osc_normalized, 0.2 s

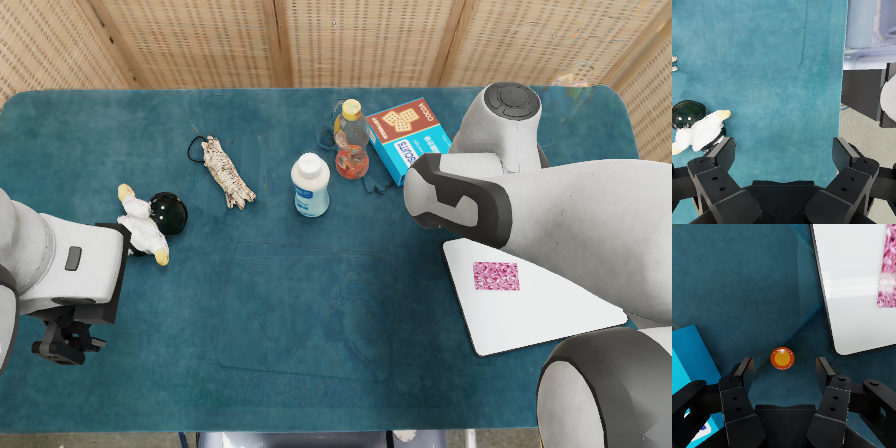R 570 -261 63, 1 -1 -100, -100 3 -1, 56. L 329 244 304, -2 0 -100, -100 2 2, 85. Camera 218 -29 867, 36 -2 -93, -1 -100 2

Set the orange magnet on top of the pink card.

[0.006, 0.004, -0.055, 0.000, 0.000, 0.000, -0.32, 0.000, 0.000, 0.000, 0.000, 0.000, 0.000, -1.00]
